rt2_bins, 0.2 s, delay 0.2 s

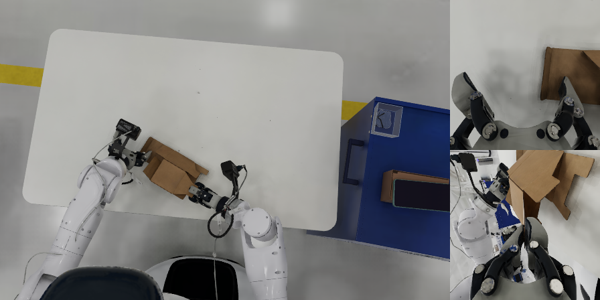R 369 -42 83, 41 81 -41, -19 -37 -91, 2. L 516 151 11, 59 -20 -78, -41 -91 -8, 116. Camera 267 -142 1330, 18 0 -98, 2 -100 0

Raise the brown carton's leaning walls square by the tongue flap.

0 141 121 131 128 128 128 255 128 128 128 128 128 128 0
